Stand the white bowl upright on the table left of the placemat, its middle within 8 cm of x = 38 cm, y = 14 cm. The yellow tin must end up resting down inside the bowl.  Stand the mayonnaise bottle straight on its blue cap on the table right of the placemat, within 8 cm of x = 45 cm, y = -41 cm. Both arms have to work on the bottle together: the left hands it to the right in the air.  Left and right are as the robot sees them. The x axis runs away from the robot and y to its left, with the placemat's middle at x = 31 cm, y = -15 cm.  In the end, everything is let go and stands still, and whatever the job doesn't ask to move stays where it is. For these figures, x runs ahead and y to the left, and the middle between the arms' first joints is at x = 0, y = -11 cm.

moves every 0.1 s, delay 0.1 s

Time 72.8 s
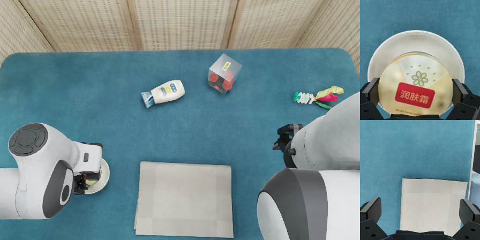C568 R555638276501600504502504400085e558556155 L432699284500600500502500400074e433550208

L501507501
L501508501
L501510501
L500509501
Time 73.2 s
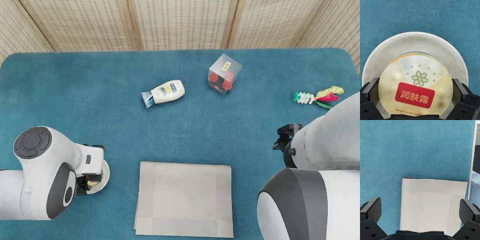C568 R555638276501600504502504400085e558556155 L432702284500600500502500400074e432551212

L500505501
L500503501
L500504501
L500504500500500500514
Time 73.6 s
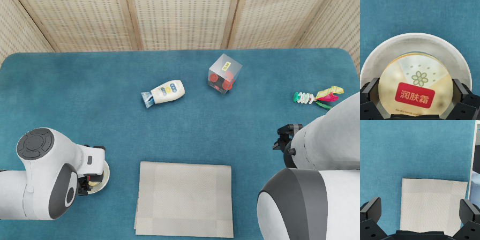C568 R555638276501600504502504400085e558556155 L433705284500600500502500400074e432552215

L500503501
hold
L500500500500500500496
L500501499500500500492
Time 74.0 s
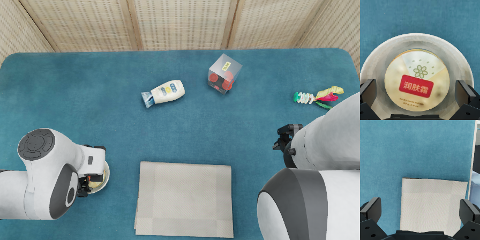C568 R555638276501600504502504400085e558556155 L433706284500600500502500400084e432552216

L500501499500500500495
hold
hold
hold
